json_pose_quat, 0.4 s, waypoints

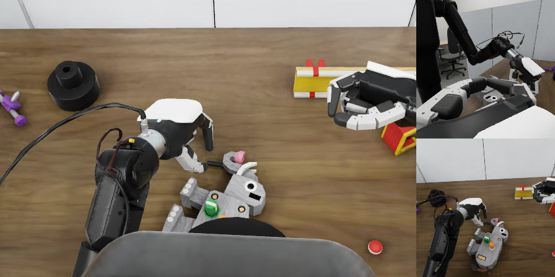R 446 -148 180, -49 87 2, 87 49 -3, 0, tips -5 135 174, -4 152 172, -14 122 115, -33 124 111, -52 127 109. L 474 50 27, -12 -43 -89, 96 -26 -1, 26, tips 9 119 180, 7 165 176, 17 123 114, 36 124 110, 55 127 108. Camera -5 -6 864, 52 5 -85, 0 -100 -6
{"right": {"position": [0.446, -0.148, 0.180], "rotation": [0.623, -0.364, -0.597, -0.351], "gripper": 0.000, "thumb": [-0.005, 0.135, 0.174], "index": [-0.004, 0.152, 0.172], "middle": [-0.014, 0.122, 0.115], "ring": [-0.033, 0.124, 0.111], "little": [-0.052, 0.127, 0.109]}, "left": {"position": [0.474, 0.050, 0.027], "rotation": [0.137, 0.773, 0.591, -0.185], "gripper": 0.026, "thumb": [0.009, 0.119, 0.180], "index": [0.007, 0.165, 0.176], "middle": [0.017, 0.123, 0.114], "ring": [0.036, 0.124, 0.110], "little": [0.055, 0.127, 0.108]}}

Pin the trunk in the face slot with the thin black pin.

{"right": {"position": [0.446, -0.148, 0.179]}, "left": {"position": [0.472, 0.039, 0.008], "rotation": [0.120, 0.768, 0.595, -0.202], "gripper": 0.023}}
